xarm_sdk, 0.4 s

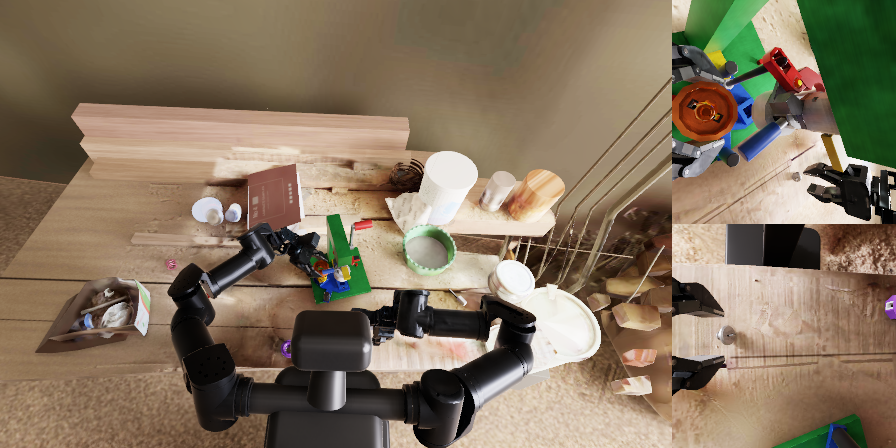R 263 -141 52, -2 26 -97, 100 1 -1, 41. L 480 48 111, -18 -69 -71, -97 25 0, 58. Camera -110 -7 1276, 56 0 -83, 4 -100 2
right.set_servo_cartesian([263.2, -141.0, 52.5, -179.2, -15.1, 90.3])
right.set_gripper_position(329)
left.set_servo_cartesian([479.6, 47.5, 110.7, 179.8, -45.1, -104.1])
left.set_gripper_position(462)

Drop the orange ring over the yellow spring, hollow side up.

right.set_servo_cartesian([263.3, -141.0, 52.6, -179.2, -15.1, 90.3])
right.set_gripper_position(331)
left.set_servo_cartesian([479.7, 46.7, 98.7, 179.6, -45.1, -104.0])
left.set_gripper_position(349)
